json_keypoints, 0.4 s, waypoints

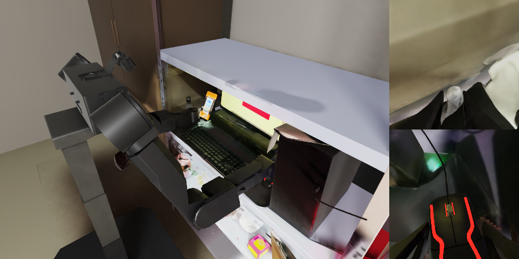R 565 -324 25, 65 8 -76, 9 -100 -3, 68. L 561 330 14, 36 73 -58, 90 -45 0, 25. Camera -132 -692 751, 49 67 -56, 81 -59 0
{"right": {"points": [487.5, -332.8, 115.8, 561.3, -279.7, 25.9, 569.0, -367.6, 23.6]}, "left": {"points": [517.9, 242.2, 82.9, 581.5, 319.9, 13.6, 541.3, 340.0, 13.7]}}

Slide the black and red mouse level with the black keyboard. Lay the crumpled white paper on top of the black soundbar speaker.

{"right": {"points": [484.9, -330.5, 119.0, 559.6, -287.7, 29.4, 565.8, -352.1, 27.2]}, "left": {"points": [517.7, 237.6, 89.8, 571.2, 320.1, 20.2, 551.4, 330.0, 20.2]}}
